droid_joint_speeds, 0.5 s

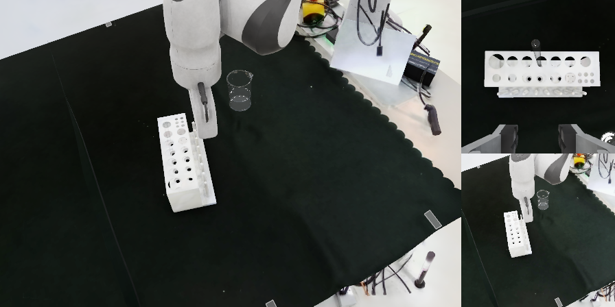R joints 10 25 8 -108 -8 135 83, 609 196 206, 4 -2 -100, -26 -97 1, 35. Camera 762 692 756, -23 -55 -80, -89 45 -5

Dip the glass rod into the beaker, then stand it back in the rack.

[0.00, -0.05, 0.01, -0.06, 0.01, 0.03, 0.00, 0.48]
